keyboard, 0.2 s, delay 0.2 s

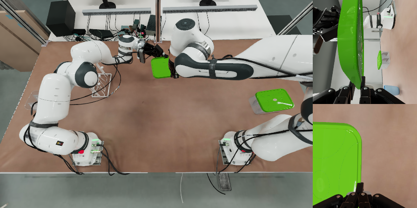R 96 662 443, -1 100 5, 20 5 -98, 1. L 61 676 605, 87 -1 -49, 0 100 -1, 15. Camera 936, -1 94 35, 100 1 0

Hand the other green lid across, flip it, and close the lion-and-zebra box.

R> z40 L> x14
